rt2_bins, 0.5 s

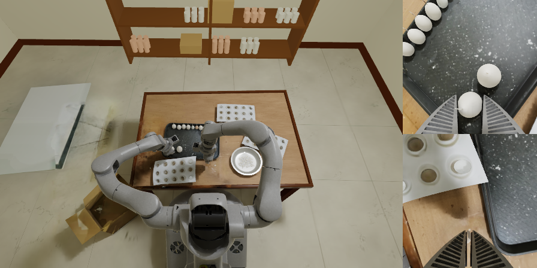R 415 -17 73, -1 0 -100, 97 -25 0, 6. L 531 236 35, 36 -9 -93, -80 -54 -26, 40. Camera -145 17 1382, 51 1 -86, -1 -100 -1

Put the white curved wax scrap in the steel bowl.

0 128 128 128 128 128 128 246 129 127 130 128 128 128 185
